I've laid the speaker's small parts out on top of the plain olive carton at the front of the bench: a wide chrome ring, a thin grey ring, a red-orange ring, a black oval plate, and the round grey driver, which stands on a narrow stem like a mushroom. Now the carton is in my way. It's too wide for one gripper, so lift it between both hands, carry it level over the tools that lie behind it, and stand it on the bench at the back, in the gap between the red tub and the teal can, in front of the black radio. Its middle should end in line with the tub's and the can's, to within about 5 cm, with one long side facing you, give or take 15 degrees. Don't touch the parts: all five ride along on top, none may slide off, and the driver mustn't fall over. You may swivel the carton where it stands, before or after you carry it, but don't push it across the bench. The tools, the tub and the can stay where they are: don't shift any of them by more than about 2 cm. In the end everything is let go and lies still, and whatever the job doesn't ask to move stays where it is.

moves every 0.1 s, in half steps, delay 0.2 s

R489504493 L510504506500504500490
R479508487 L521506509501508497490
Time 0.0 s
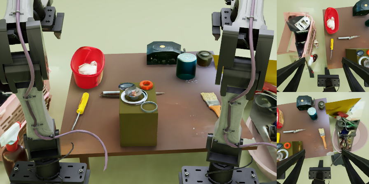C535 R570615487500587550600502496090 L432615492501588547600500497090

R458514471499500498493 L541514518502516496485
R440514461503500498493 L559522526501522495490
R444512459503502498495 L561522529502522492494
R445512458503506498495 L563520533504524491489
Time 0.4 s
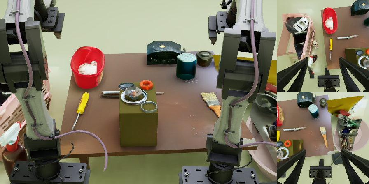C535 R566618485499588548600502498086 L436616493503588547600501492073

R447514461502510496495 L566522534505524488490
R445520460501510497500 L567522533505526488495
R448520458501512495500 L572522532505528488490
R450520457501516495500 L573520534506530487490
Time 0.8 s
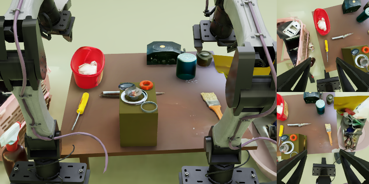C535 R553620477498587548600501503079 L445620497511588547598498480061

R466518465501516495500 L560516528506526490494
R469520463500518493492 L560516528506528490489
R469524458502518492492 L563518528506530490490
R477518465500516493500 L554516522504526491494
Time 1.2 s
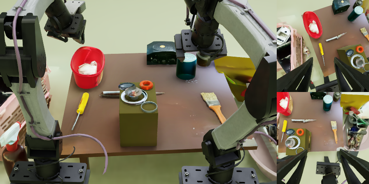C535 R542623471498587549600499505078 L454624501520586546595495468049

R476520463502518492500 L559520521503528489490
R476522463504522491500 L561520522505532488490
R475522466503516489500 L557518518505530488494
R477526465503518489492 L562522519505534488489
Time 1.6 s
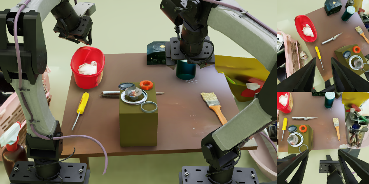C535 R534626465501587549600497504072 L462626505528585544590493457034

R475528466505520488492 L568522521506538487490
R475526466505514488495 L564520518506536487495
R473528465507514489495 L568526518505542485490
R469530467511516487500 L573528518505546485490
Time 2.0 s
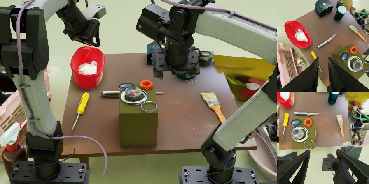C535 R526631458503587549600493505065 L470630508537583541582491444021

R483520475510514490500 L561520513505538485494
R481522479513512490500 L562522510505542485494
R481522479515512489500 L563520509507548484494
R471526473516506488500 L568526509508554482500
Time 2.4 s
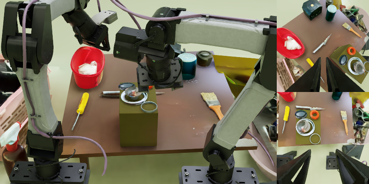C535 R517636452507587549599490503060 L478635510547581534571488431009

R469532474516506488500 L572530509507558480500
R476528482517506490500 L567518507510560478500
R478524485519504493500 L563510505514560476500
R478524490522502494500 L557506499514560476500
